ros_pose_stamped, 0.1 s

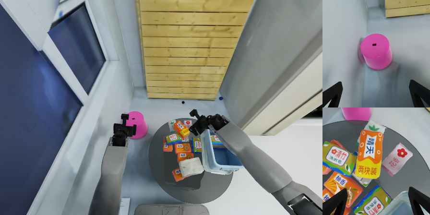R 590 -148 199, 40 34 -85, 69 -73 3, 82. L 590 297 202, 78 9 -62, -1 -99 -15, 89. Base. Camera 157 60 943, 62 1 -78, 1 -100 -1
right_pose: {position: {x: 0.5896, y: -0.1475, z: 0.1994}, orientation: {x: -0.892, y: -0.360, z: -0.259, w: 0.087}}
right_gripper: {position: 0.0818}
left_pose: {position: {x: 0.5899, y: 0.2969, z: 0.2016}, orientation: {x: -0.901, y: 0.037, z: -0.428, w: 0.067}}
left_gripper: {position: 0.0891}
base: {forward: 0.0000, left: 0.0000, turn_left: 0.000}

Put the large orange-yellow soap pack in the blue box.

right_pose: {position: {x: 0.6017, y: -0.1258, z: 0.1684}, orientation: {x: -0.907, y: -0.318, z: -0.266, w: 0.080}}
right_gripper: {position: 0.0826}
left_pose: {position: {x: 0.5899, y: 0.2969, z: 0.2017}, orientation: {x: -0.901, y: 0.037, z: -0.427, w: 0.067}}
base: {forward: -0.0001, left: -0.0001, turn_left: 0.000}
